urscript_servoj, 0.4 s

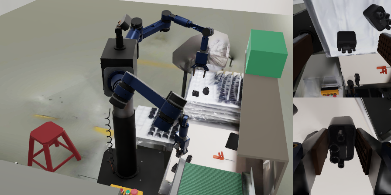R joints -31 32 -114 -104 -44 26, 338 -284 88, -1 24 -97, -67 72 19, 29. L joints 1 35 -72 58 -77 84, 495 294 304, -10 -27 -96, 93 -36 0, 70. Torso joints 209. Base. Camera 187 -1534 1352, -4 82 -56, 100 4 0
servoj([-0.5376, 0.5626, -1.9973, -1.8184, -0.7731, 0.4544]) # right
rq_move(155) # right
servoj([0.0210, 0.6104, -1.2611, 1.0208, -1.3526, 1.4733]) # left
rq_move(17) # left
set_torso([0.209])
set_base([0.000, 0.000, 0.0000])

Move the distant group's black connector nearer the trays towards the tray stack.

servoj([-0.4413, 0.8639, -1.7251, -1.7632, -0.8241, 0.5198]) # right
rq_move(175) # right
rq_move(16) # left
set_base([0.000, 0.000, -0.0005])
